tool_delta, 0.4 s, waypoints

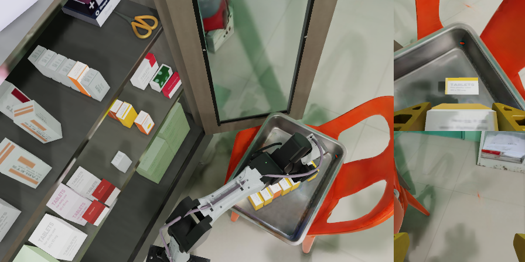R 554 970 155, 18 55 82, 98 -1 -22, 94. L 201 1097 346, 58 76 30, 46 -1 -89, 51. Camera 1289, -11 92 38, 99 12 0

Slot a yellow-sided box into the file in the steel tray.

R500500500 L486502525499499499494
